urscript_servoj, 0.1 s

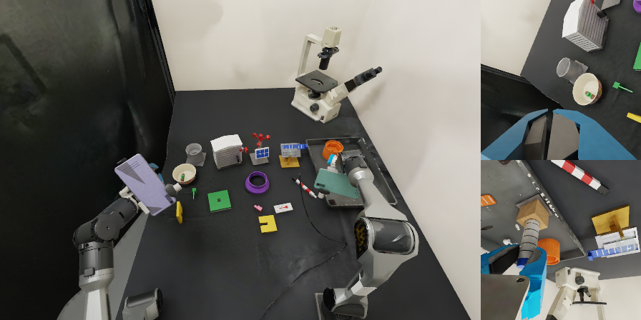R joints -5 96 -75 -14 39 -16, 504 -404 126, 57 -28 -77, 45 89 1, 28. L joints 17 54 -60 -32 51 -131, 330 258 270, 87 -15 -47, -49 -43 -76, 52. Camera -112 -6 858, 66 1 -75, 1 -100 -1
servoj([-0.0956, 1.6745, -1.3126, -0.2443, 0.6887, -0.2749]) # right
rq_move(207) # right
servoj([0.3002, 0.9415, -1.0445, -0.5646, 0.8877, -2.2782]) # left
rq_move(167) # left

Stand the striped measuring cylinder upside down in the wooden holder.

servoj([-0.0830, 1.6570, -1.2371, -0.2988, 0.6055, -0.2212]) # right
rq_move(225) # right
rq_move(165) # left
